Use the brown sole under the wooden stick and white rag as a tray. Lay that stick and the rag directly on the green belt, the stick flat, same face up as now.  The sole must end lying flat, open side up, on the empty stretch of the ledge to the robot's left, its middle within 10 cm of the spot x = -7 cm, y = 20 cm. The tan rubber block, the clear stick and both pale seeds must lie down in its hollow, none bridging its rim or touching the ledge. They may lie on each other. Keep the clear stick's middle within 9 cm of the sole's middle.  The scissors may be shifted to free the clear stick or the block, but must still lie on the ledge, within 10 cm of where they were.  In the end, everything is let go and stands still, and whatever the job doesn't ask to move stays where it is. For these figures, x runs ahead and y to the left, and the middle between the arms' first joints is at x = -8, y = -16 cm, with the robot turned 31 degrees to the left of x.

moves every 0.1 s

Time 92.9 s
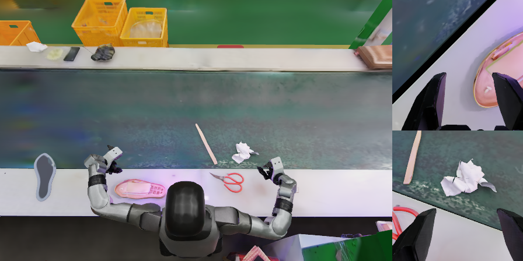C556 R581730359471559575594503535060e571702283 L403733352524594525572500431045e412690300

hold
hold
hold
hold
hold
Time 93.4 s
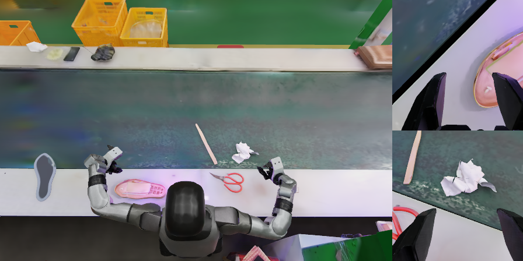C556 R581730359471559575594503535060e571702283 L403733352524594525572500431045e412690300

hold
hold
hold
hold
hold
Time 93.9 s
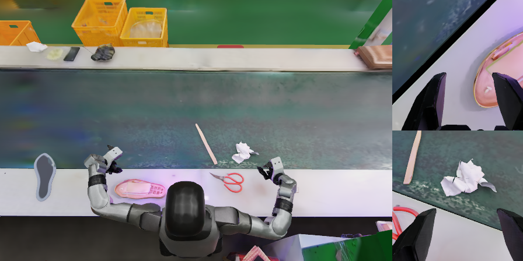C556 R581730359471559575594503535060e571702283 L403733352524594525572500431045e412690300

done
